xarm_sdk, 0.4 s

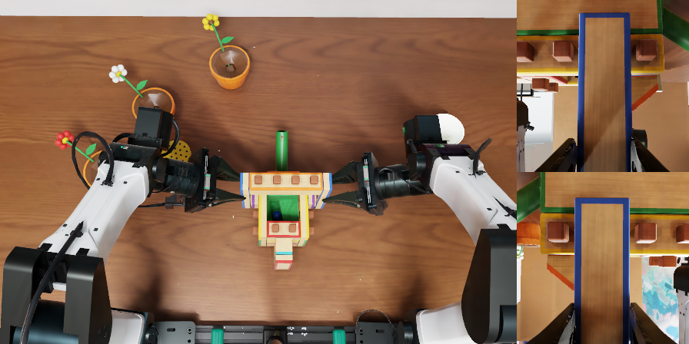R 265 -97 138, 0 90 -44, -100 -1 -1, 31. L 265 69 151, 0 -86 -51, 100 0 1, 31. Camera 24 31 901, 34 0 -94, 0 -100 0
right.set_servo_cartesian([265.4, -97.1, 138.4, -178.5, 63.8, -88.3])
right.set_gripper_position(292)
left.set_servo_cartesian([265.2, 68.5, 151.1, 179.3, 59.1, 89.3])
left.set_gripper_position(290)

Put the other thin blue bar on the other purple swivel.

right.set_servo_cartesian([255.7, -78.4, 159.6, -182.7, 71.0, -90.8])
right.set_gripper_position(0)
left.set_servo_cartesian([251.0, 49.3, 169.0, 182.9, 65.6, 88.7])
left.set_gripper_position(0)
